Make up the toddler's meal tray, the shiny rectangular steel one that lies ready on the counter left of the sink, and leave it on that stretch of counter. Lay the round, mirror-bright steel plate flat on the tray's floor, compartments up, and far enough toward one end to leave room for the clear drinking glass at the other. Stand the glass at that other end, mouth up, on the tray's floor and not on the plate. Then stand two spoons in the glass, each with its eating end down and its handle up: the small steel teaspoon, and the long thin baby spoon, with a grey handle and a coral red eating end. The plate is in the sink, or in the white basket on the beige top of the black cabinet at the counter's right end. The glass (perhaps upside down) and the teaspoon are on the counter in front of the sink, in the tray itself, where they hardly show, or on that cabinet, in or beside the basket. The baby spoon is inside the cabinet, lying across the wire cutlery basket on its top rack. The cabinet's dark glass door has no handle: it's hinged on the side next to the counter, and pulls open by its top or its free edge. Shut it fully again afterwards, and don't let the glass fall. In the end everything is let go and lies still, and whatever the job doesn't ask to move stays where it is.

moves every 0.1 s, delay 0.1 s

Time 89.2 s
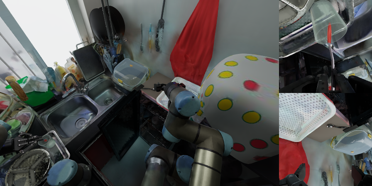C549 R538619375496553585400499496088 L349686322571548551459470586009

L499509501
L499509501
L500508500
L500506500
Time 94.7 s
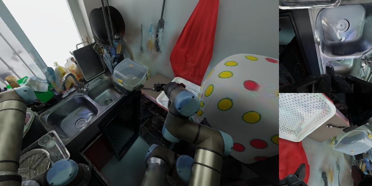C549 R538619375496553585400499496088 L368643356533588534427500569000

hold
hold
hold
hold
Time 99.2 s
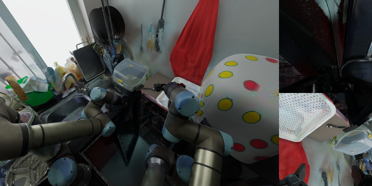C549 R538619375496553585400499496088 L478685387539582542428500569000

L512500494
L516499494
L517499494
L516499494
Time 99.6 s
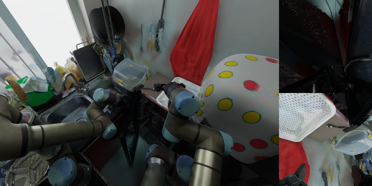C549 R538619375496553585400499496088 L483684385539582542428500569000

L515500494
L516500494
L513500496
L513499497
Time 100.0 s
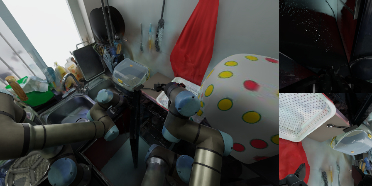C549 R538619375496553585400499496088 L488685383539582542428500569000

L514499499
L517499499
L517500499
L517499499
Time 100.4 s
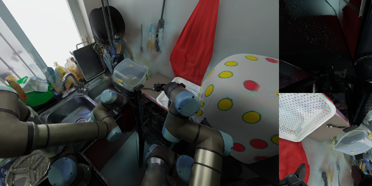C549 R538619375496553585400499496088 L494685383539582542428500569000

L517500499
L517499499
L514499499
L513499501
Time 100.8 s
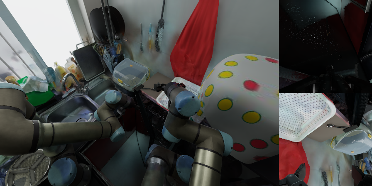C549 R538619375496553585400499496088 L499685383540582542428500569000

L514500502
L516500503
L516499503
L515499503
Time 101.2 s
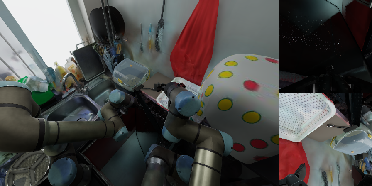C549 R538619375496553585400499496088 L504685384539582542428500569000

L514499503
L512500503
L511500503
L509500503
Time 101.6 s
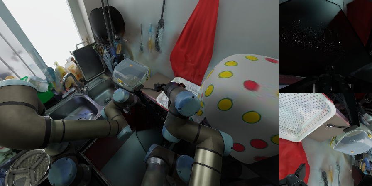C549 R538619375496553585400499496088 L509685385539582542428500569000

L509499503
L507499503
L507499503
L506500502
